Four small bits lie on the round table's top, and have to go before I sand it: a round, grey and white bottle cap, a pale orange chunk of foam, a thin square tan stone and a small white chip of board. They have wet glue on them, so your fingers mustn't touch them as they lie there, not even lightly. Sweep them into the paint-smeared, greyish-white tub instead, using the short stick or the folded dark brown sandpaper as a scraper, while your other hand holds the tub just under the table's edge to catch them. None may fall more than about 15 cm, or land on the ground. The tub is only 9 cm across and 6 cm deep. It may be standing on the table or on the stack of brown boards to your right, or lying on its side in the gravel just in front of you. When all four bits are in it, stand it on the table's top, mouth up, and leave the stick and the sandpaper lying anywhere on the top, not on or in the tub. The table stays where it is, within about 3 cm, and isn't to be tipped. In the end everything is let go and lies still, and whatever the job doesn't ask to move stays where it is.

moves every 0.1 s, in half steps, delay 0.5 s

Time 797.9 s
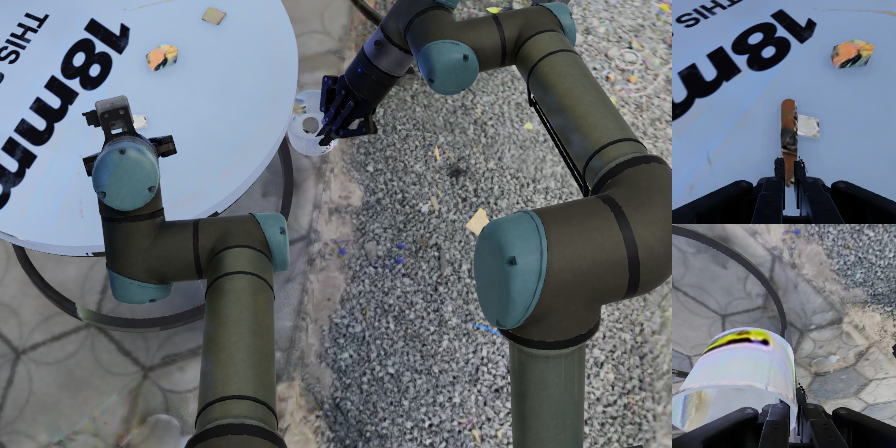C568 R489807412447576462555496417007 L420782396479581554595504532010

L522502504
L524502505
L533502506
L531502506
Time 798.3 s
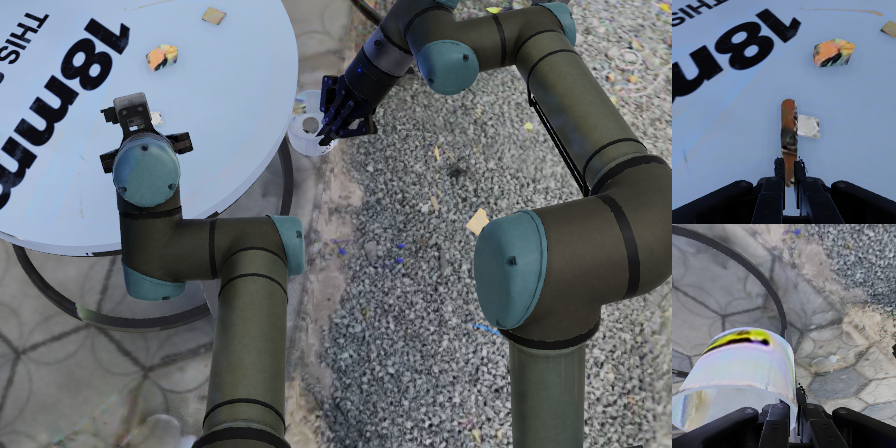C568 R489807412447576462555496417007 L425782398479581555595504532010

L531502508
L531502508
L531502506
L522502504
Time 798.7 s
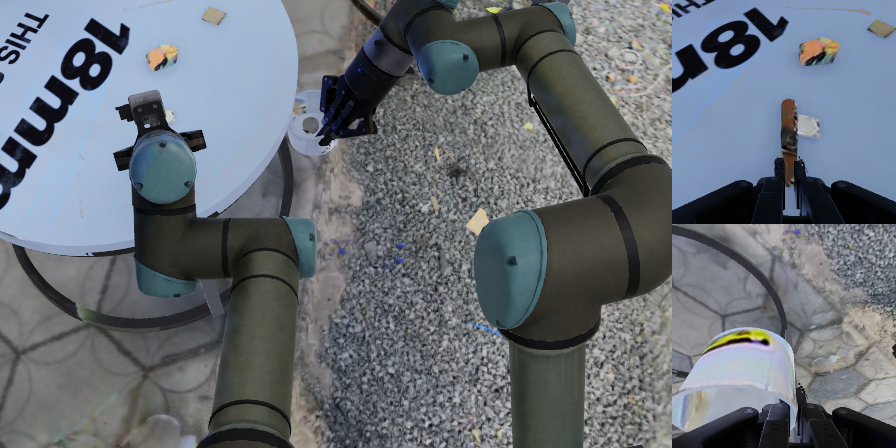C568 R489807412447576462555496417007 L430782399479581555595504532010

L522502504
L526502505
L533502506
L531502506
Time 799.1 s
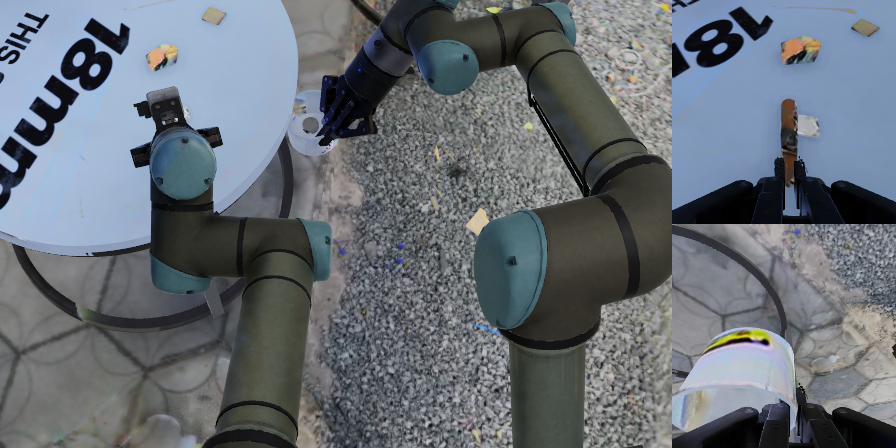C568 R489807412447576462555496417007 L436782400479581555595504532010

L531502506
L531502508
L529502508
L521502506
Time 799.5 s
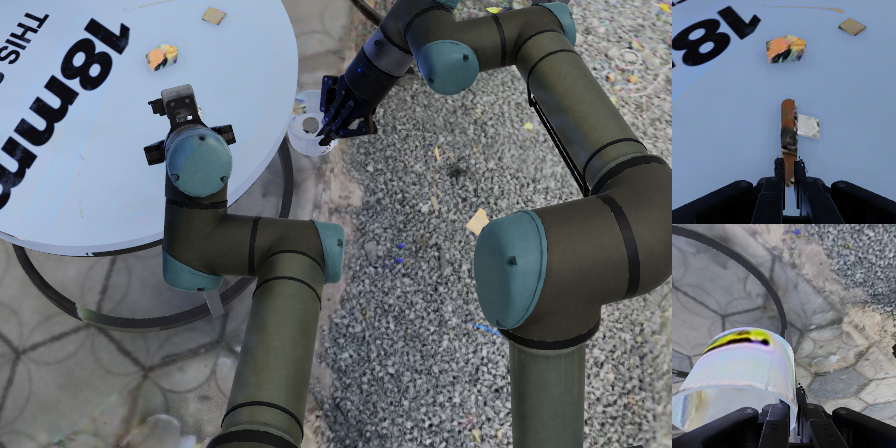C568 R489807412447576462555496417007 L440783401479581555595504532010

L520502504
L519502506
L521502506
L519502506
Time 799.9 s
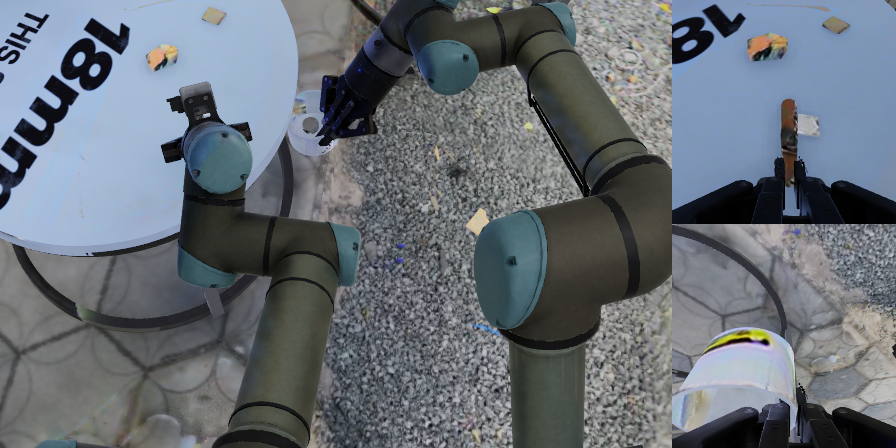C568 R489807412447576462555496417007 L446783402479581555595504532010

L518502503
L515502505
L513502505
L511502504
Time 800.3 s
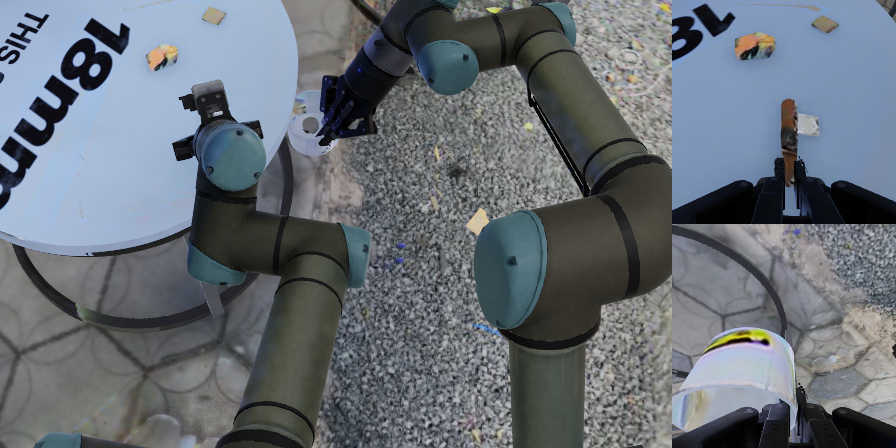C568 R489807412447576462555496417007 L450783403479581555595504532010

L510502502
L509502504
L509502504
L509502504
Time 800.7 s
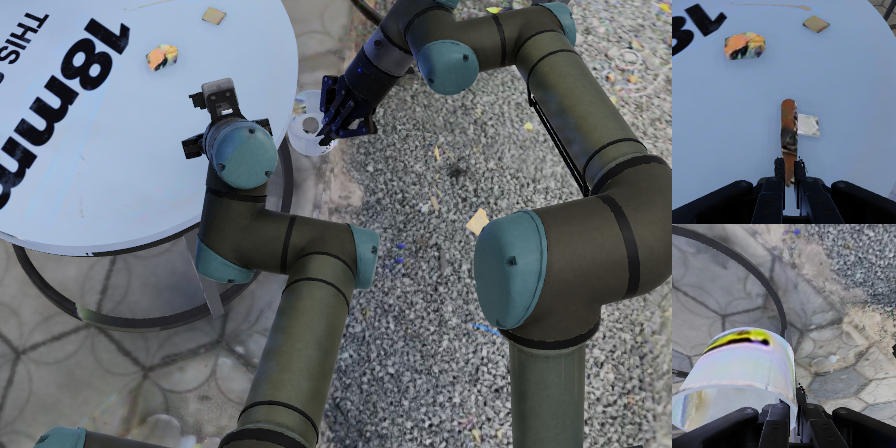C568 R489807412447576462555496417007 L453783404479581555595504532010

L508502502
L506502501
L506502503
L506502503
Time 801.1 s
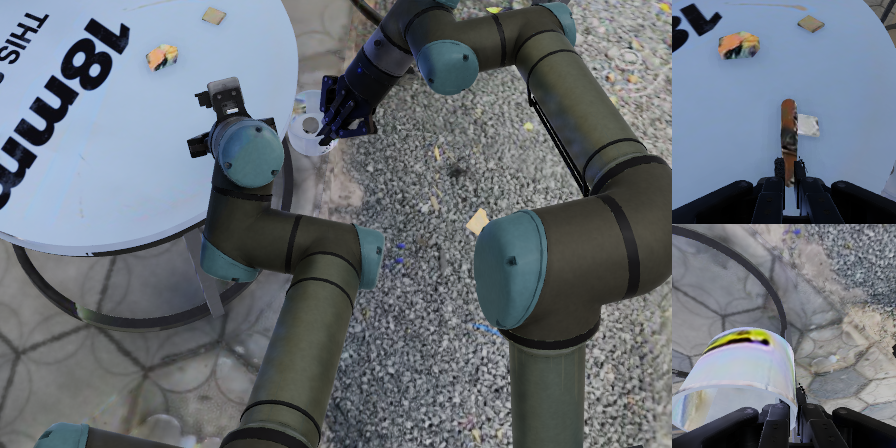C568 R489807412447576462555496417007 L455783404479581555595504532010

L506502503
L506502501
L506502501
L506502501
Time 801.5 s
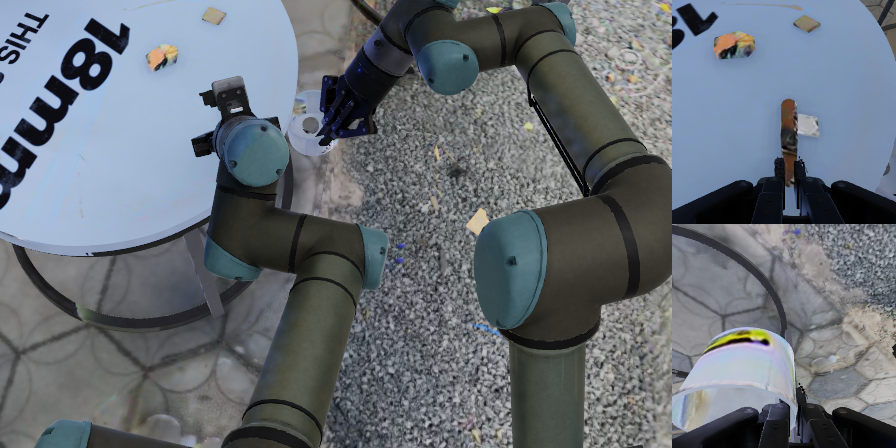C568 R489807412447576462555496417007 L456783404479581555595504532010

L506502503
L506502503
L506502503
L504502501
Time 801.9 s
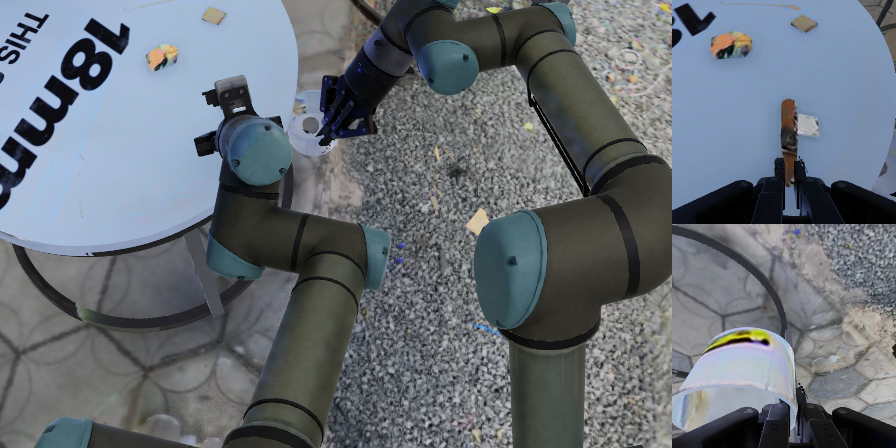C568 R489807412447576462555496417007 L457783405479581555595504532010

L504502501
hold
hold
hold
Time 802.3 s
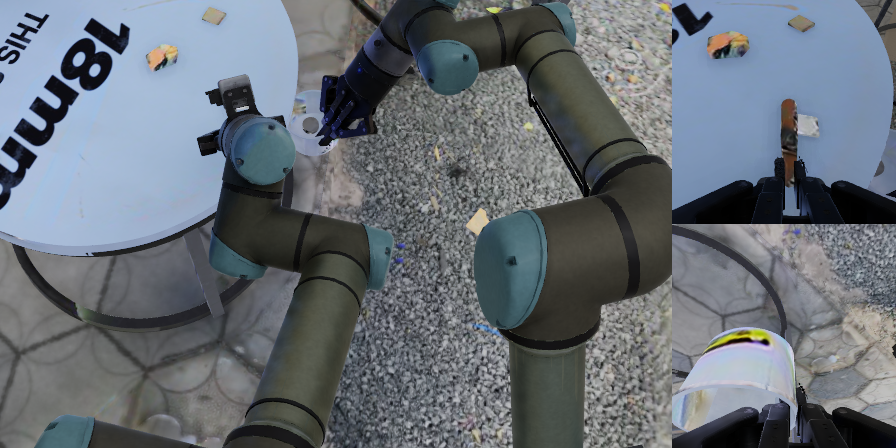C568 R489807412447576462555496417007 L458783405479581555595504532010

hold
L511502506
L522502510
L526502511
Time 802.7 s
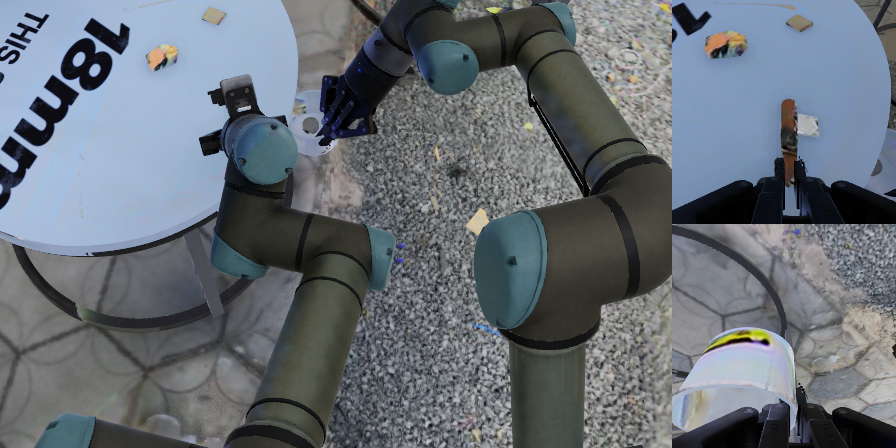C568 R489807412447576462555496417007 L459783405479581555595504532010

L525502507
L527502507
L531502506
L533502508
L522500504
L523500507
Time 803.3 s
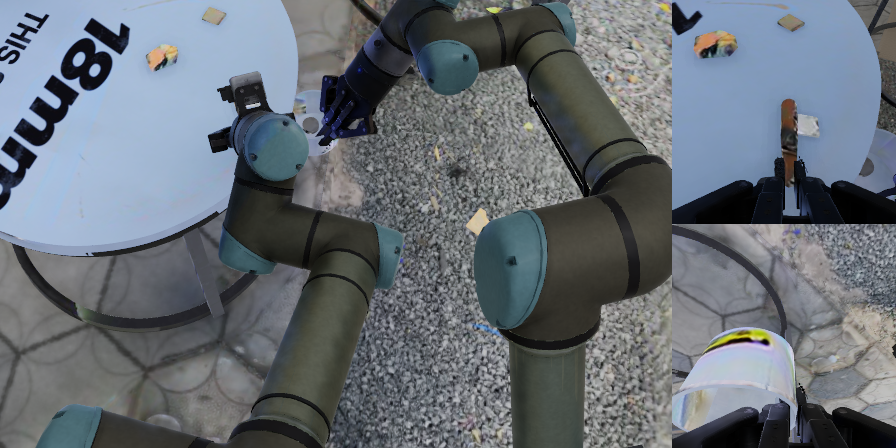C568 R489807412447576462555496417007 L462784406479581554595504532010

L524500505
L533500508
L531502508
L523502507
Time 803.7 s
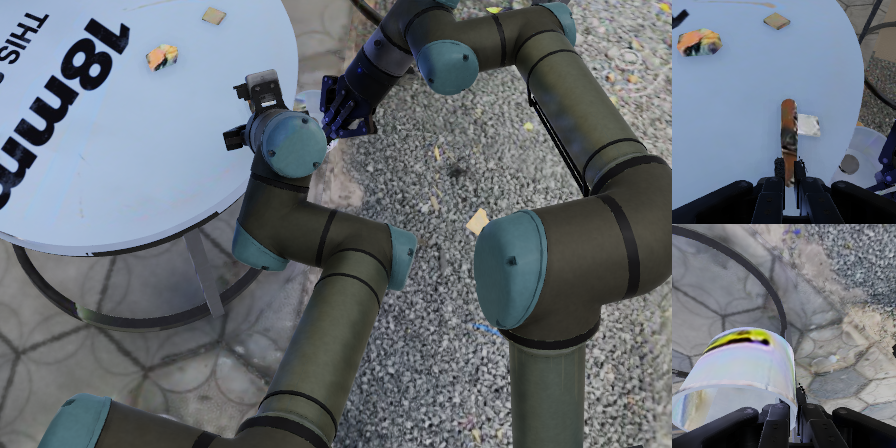C568 R489807412447576462555496417007 L468784408479581554595504532010

L520502504
L518502503
L524502505
L523500507
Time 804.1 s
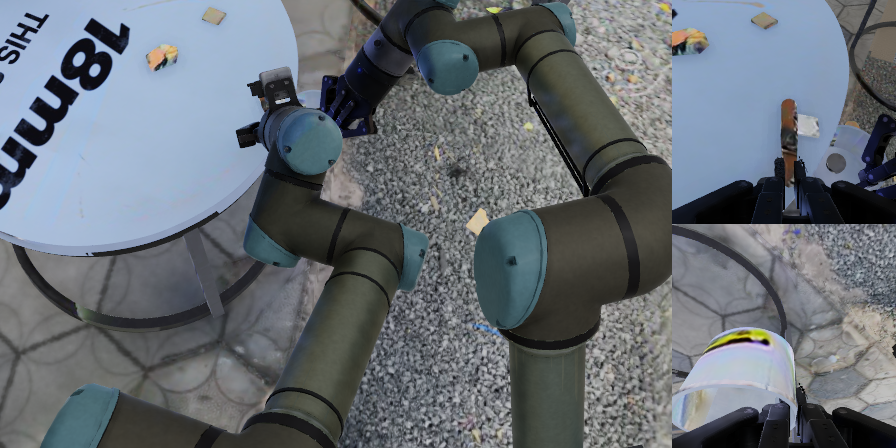C568 R489807412447576462555496417007 L472784409479581554595504532010

L523500507
L523500507
L524502505
L524502505
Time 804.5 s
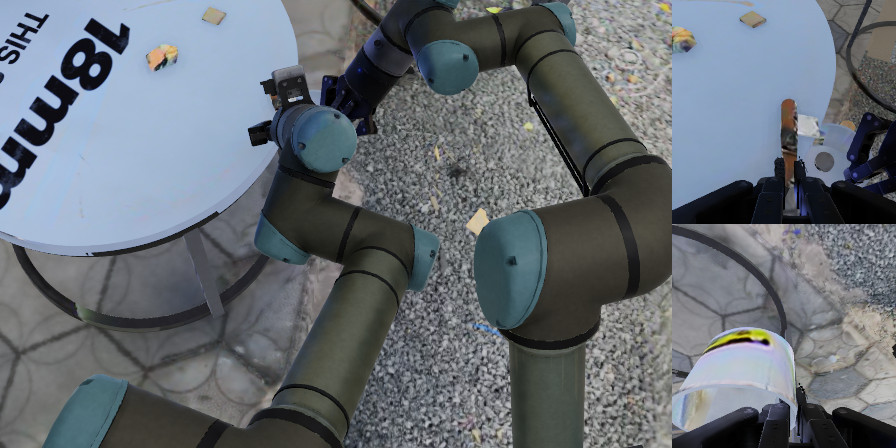C568 R489807412447576462555496417007 L476784410479581554595504532010

L516502503
L507490503
L504480503
L500470500
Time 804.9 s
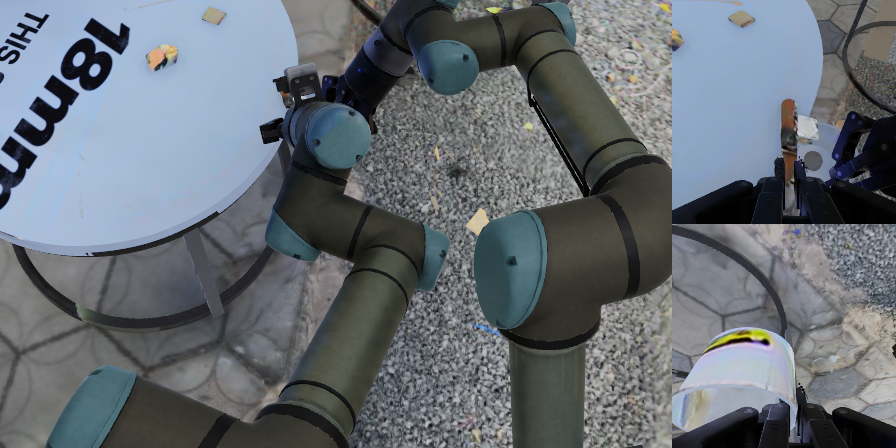C568 R489807412447576462555496417007 L480784411479581554595504532010

L496466499
L492466498
L490466498
L492472498
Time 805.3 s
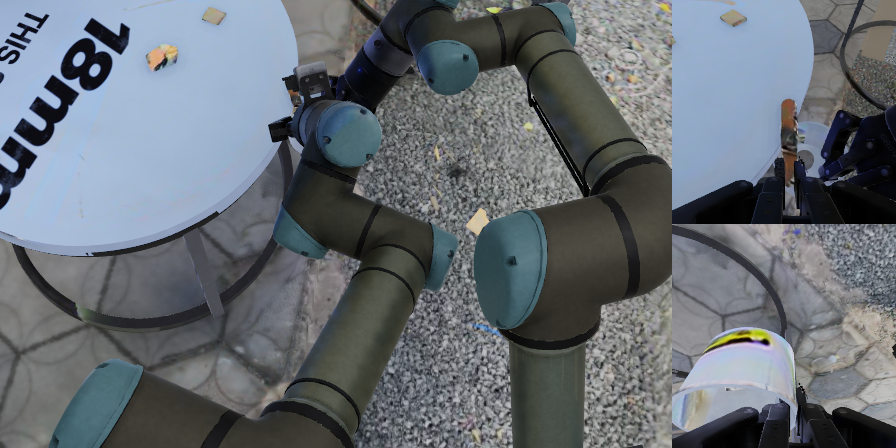C568 R489807412447576462555496417007 L483784411478581554595504532010

L494482499
L498492500
L498496500
hold
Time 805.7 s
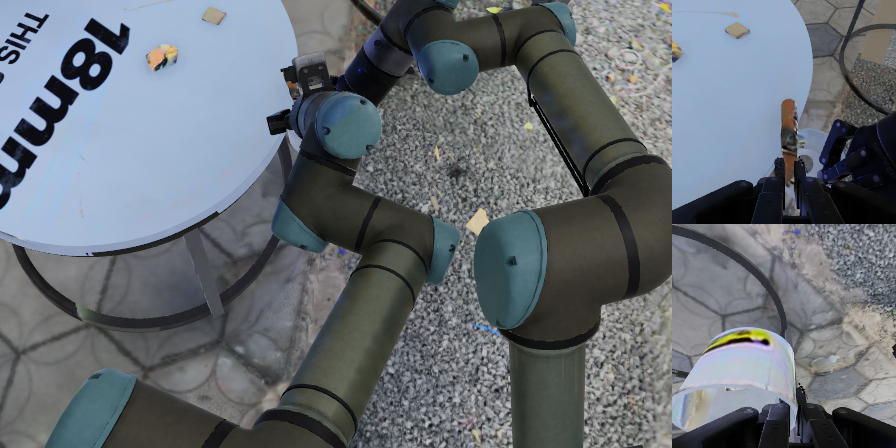C568 R489807412447576462555496417007 L483778411478581554595504532010

hold
L495498503
L482500511498504500490
L459502521494510499490
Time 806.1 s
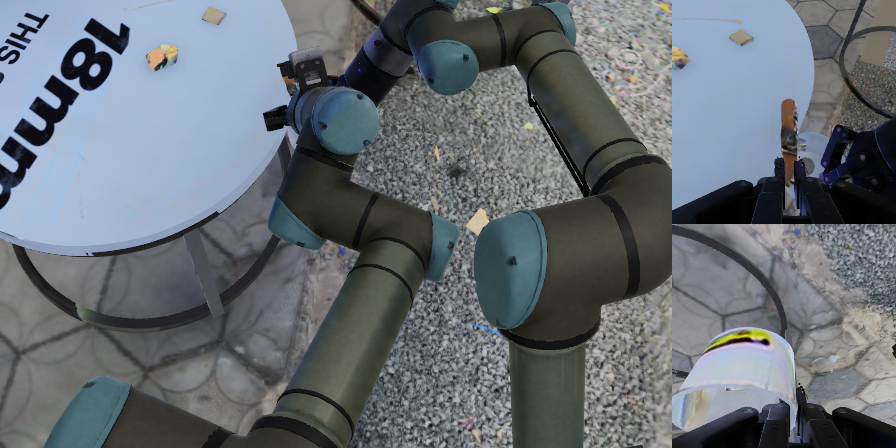C568 R489807412447576462555496417007 L482776411478581554595504532010

L437506533490516498490
L417506541488520498490
L399504546490522498490
L381502546490526498490
L367500544494528497490
L356498541496530497490
L351496534503530496490
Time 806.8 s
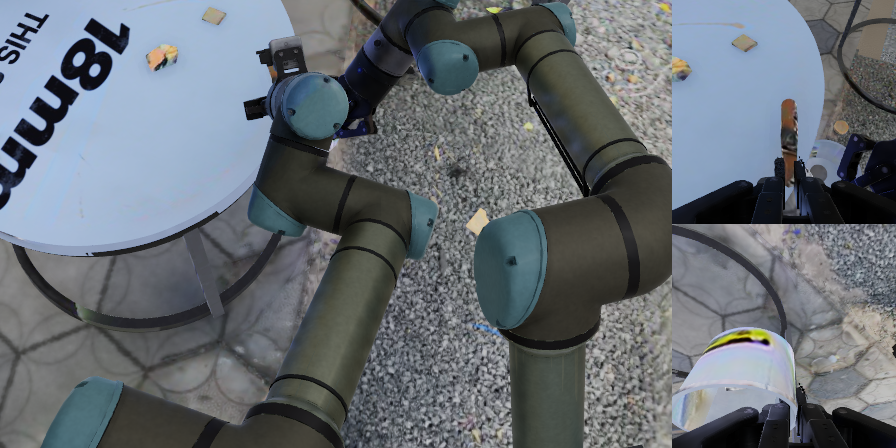C568 R489807412447576462555496417007 L474776415483583552597504525010

L350490528504530499490
L356490519508528500490
L367488511508524502490
L385490504510520500490
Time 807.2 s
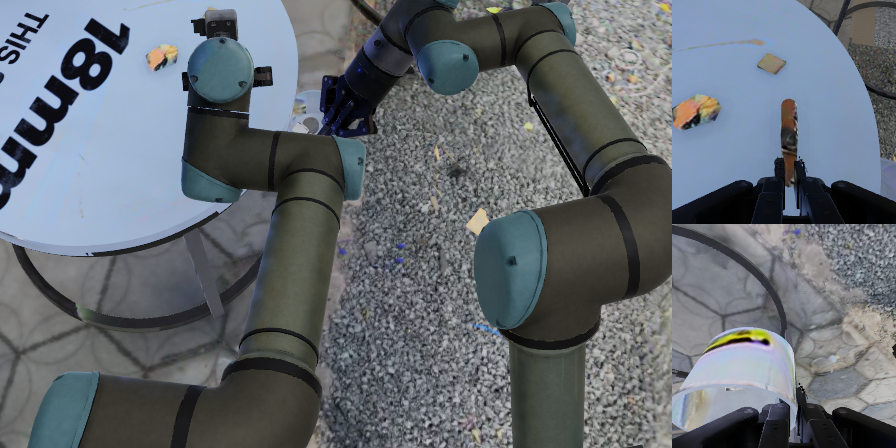C568 R489807412447576462555496417007 L452776423493586550600504509010

L412490501508516502490
L443496499506510501490
L476500499
L494502499
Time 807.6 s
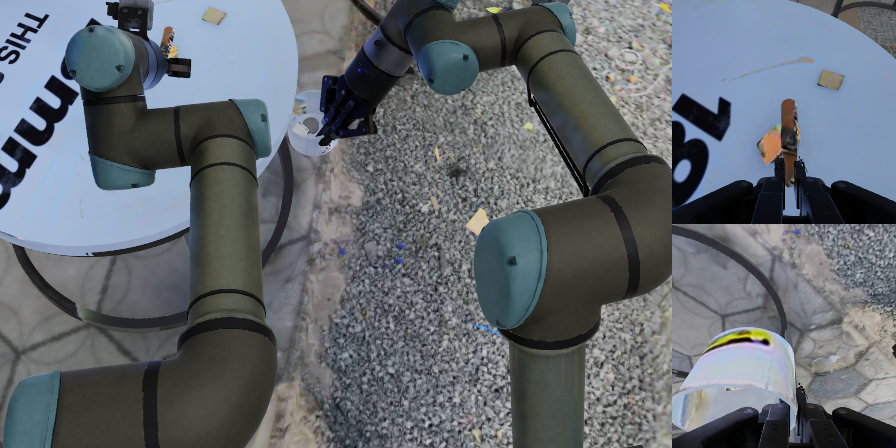C568 R489807412447576462555496417007 L425774428503585553599503490010

hold
hold
hold
L502514502
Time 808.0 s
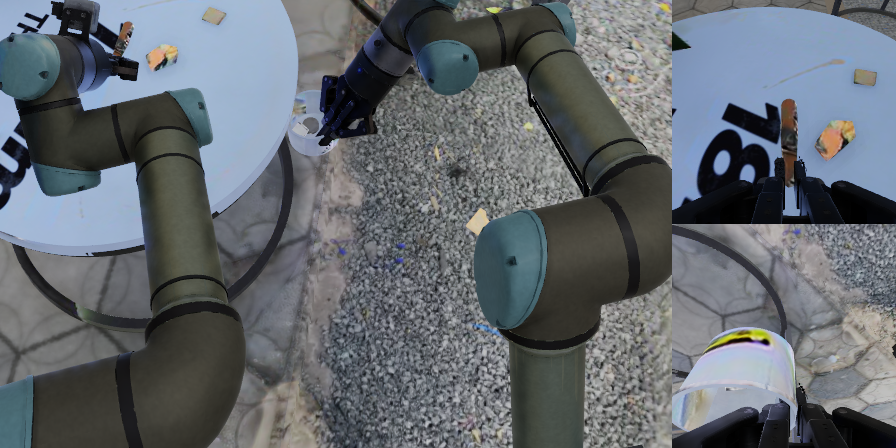C568 R489807412447576462555496417007 L411772428507582557598504482010

L506526503498502500490
L507534505498504500490
L507532505
L508530502
L508528500
L511520496
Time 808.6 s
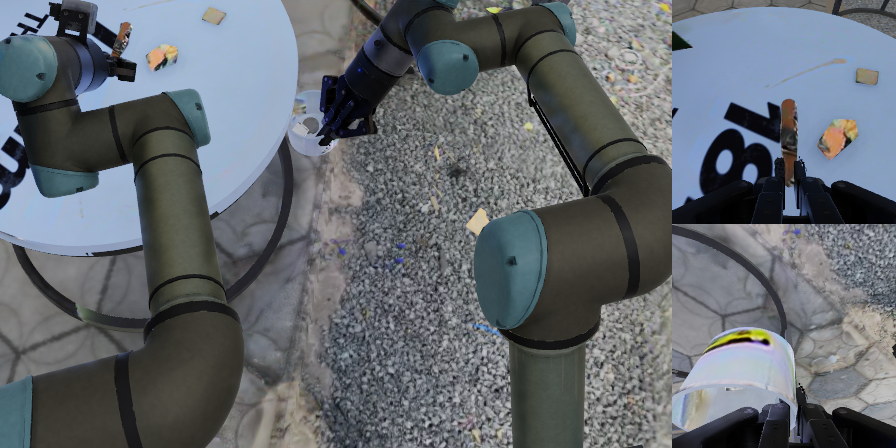C568 R489807412447576462555496417007 L410773428507582557598504481010

L513514496
L518508493
L522500492
L526498491
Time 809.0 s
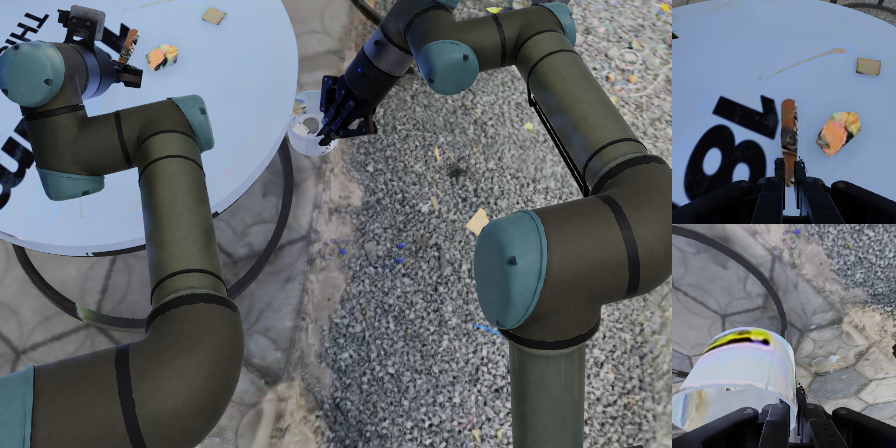C568 R489807412447576462555496417007 L412779429508582556598504480010

L531498490
L531498490
L531498490
L531498490
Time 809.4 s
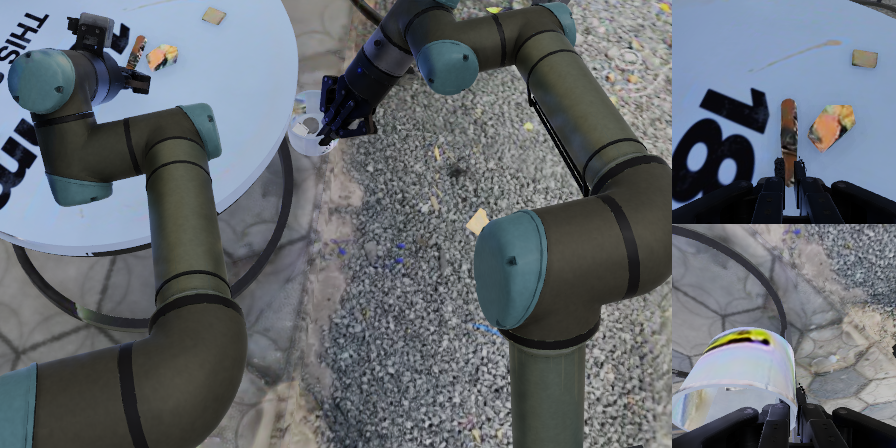C568 R489807412447576462555496417007 L414782428508582556598504480010

L531498490
L522498492
L522498492
L524498492
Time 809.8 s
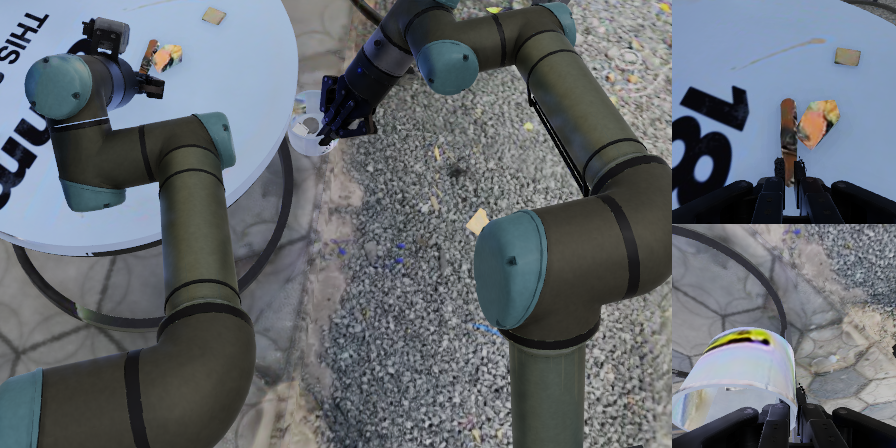C568 R489807412447576462555496417007 L420782426508583556598504480010

L532498490
L531498490
L532498490
L531498490
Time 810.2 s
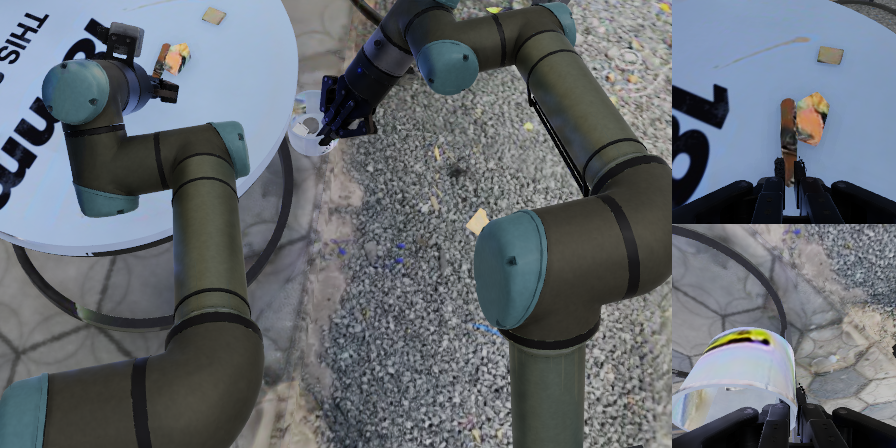C568 R489807412447576462555496417007 L425782425508583556598504480010

L522498492
L522498492
L524498492
L532498490
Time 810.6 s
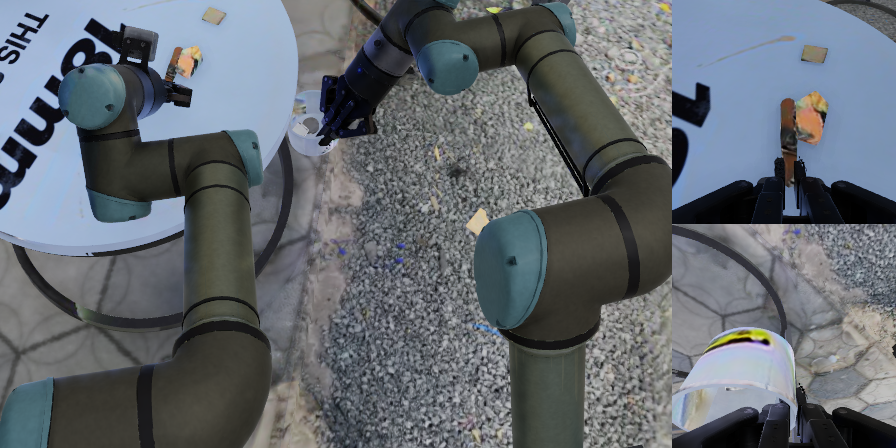C568 R489807412447576462555496417007 L430782423508583556598504480010

L531498490
L529498489
L526498491
L522498492
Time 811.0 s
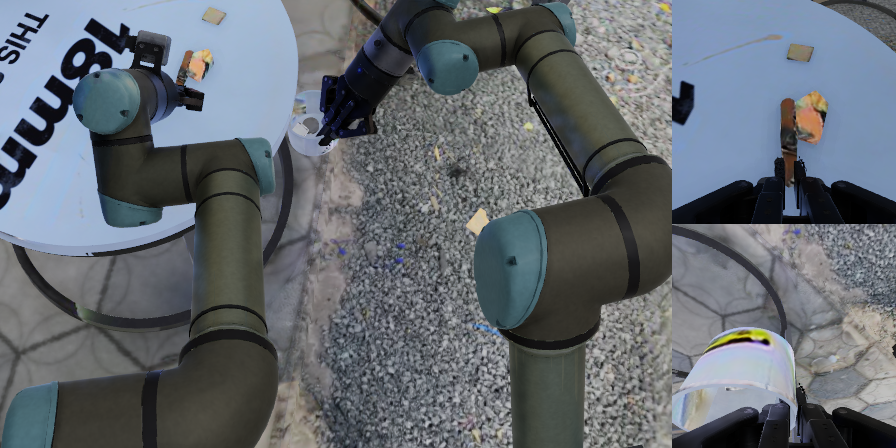C568 R489807412447576462555496417007 L435783422508583556598504480010

L522498494
L518498493
L518498493
L515498495
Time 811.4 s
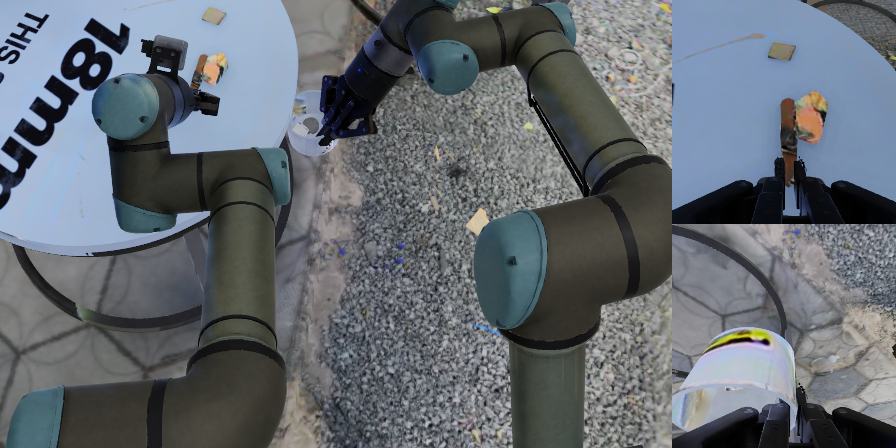C568 R489807412447576462555496417007 L440783420508583556598504480010

L515498495
L513498496
L511498496
L509496496
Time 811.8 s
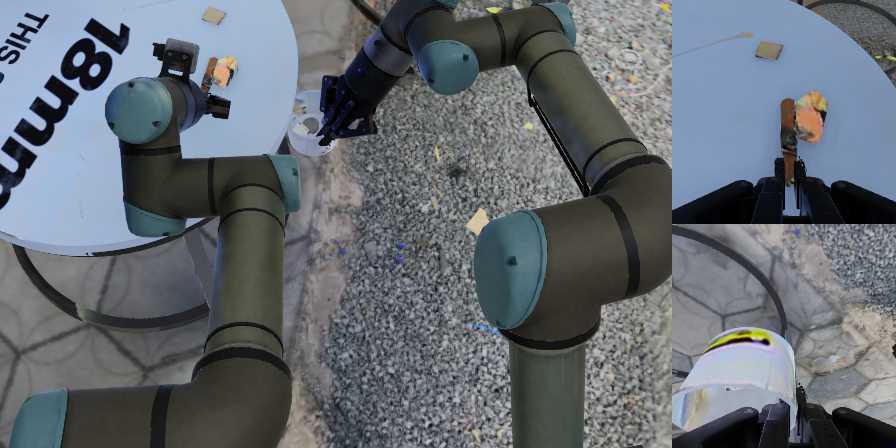C568 R489807412447576462555496417007 L444783419508583556598504480010

L509496496
L509496496
L507498497
L507498497
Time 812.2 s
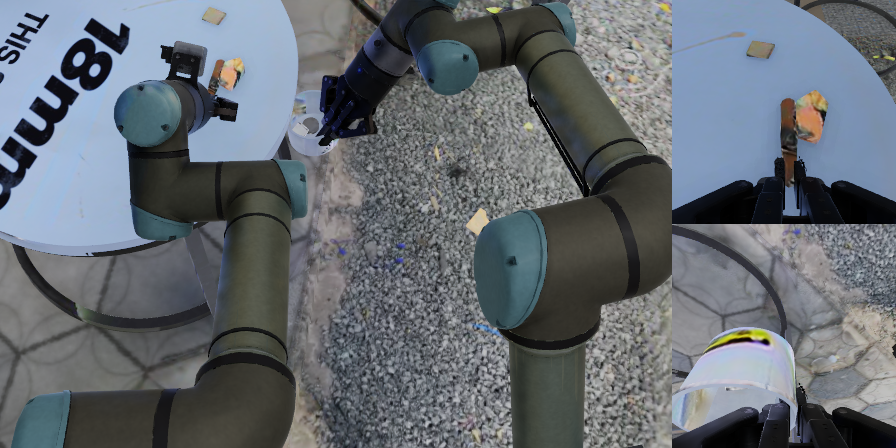C568 R489807412447576462555496417007 L446783418508583556598504480010

L504498499
L507498497
L505498497
L507498497
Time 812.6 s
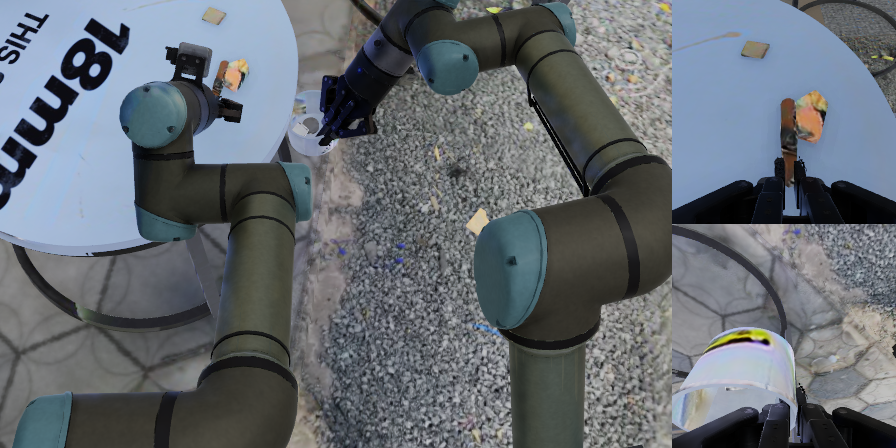C568 R489807412447576462555496417007 L448783417508583556598504480010

L504498499
L504498499
L504498499
L505498497
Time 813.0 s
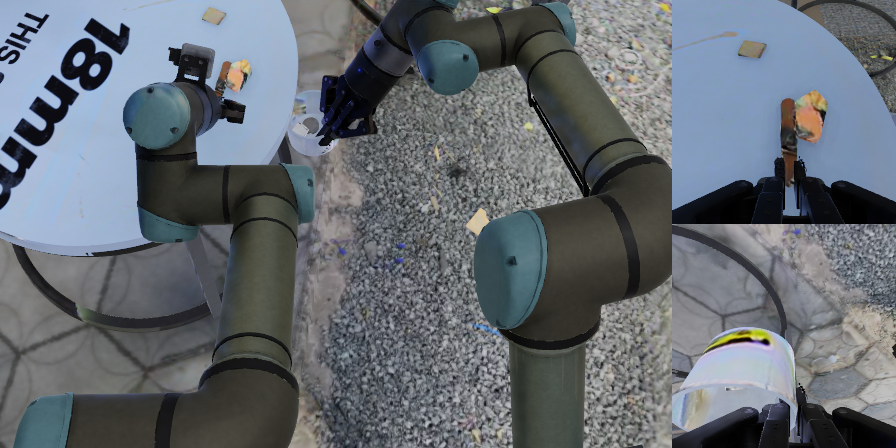C568 R489807412447576462555496417007 L449783417508583556598504480010

L505496497
L505496497
L504498499
hold
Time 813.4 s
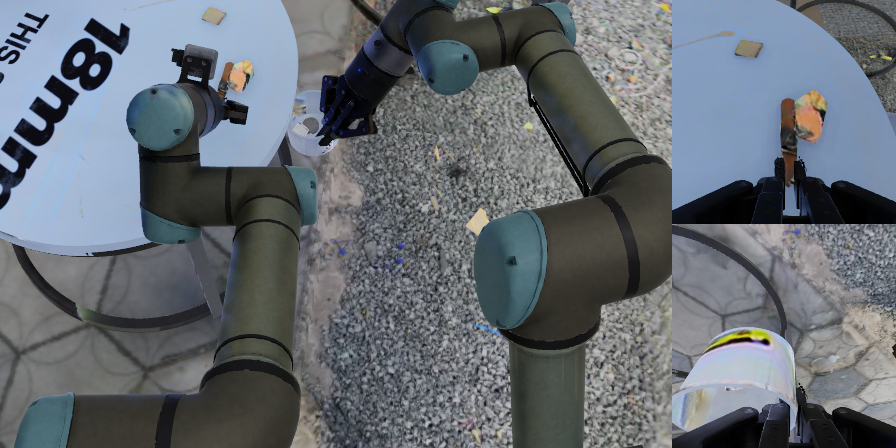C568 R489807412447576462555496417007 L450783417508583556598504480010

hold
hold
hold
L511498498500504500490
